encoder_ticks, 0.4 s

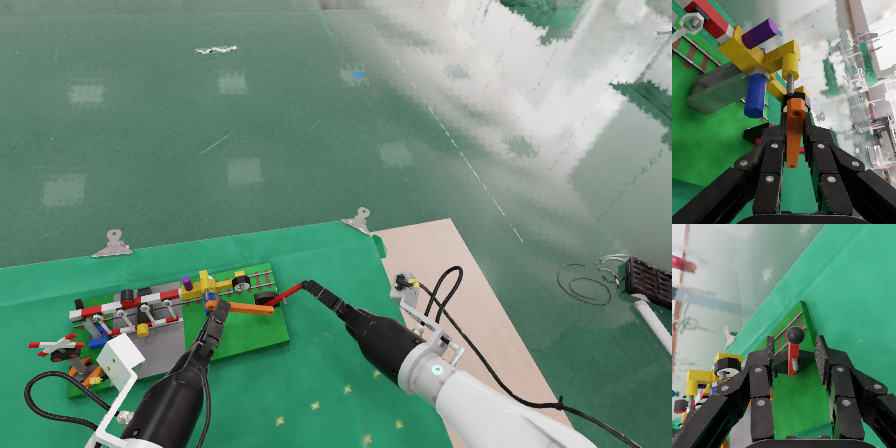R joints 42 -53 -48 66 17 -8 -3, 571 -162 108, 82 38 -42, -16 -56 -81, 34. L joints -44 71 73 -70 77 -35 -91, 554 5 136, 88 -37 -31, 6 -54 84, 13. Camera 231 -48 742, 59 -23 -77, -24 -97 9
2522,1441,1506,2801,2247,1962,2012,34,1548,2861,2880,1254,2923,1651,1017,13

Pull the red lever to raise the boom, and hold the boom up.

2519,1440,1507,2803,2246,1965,2010,35,1548,2861,2881,1257,2924,1649,1016,0
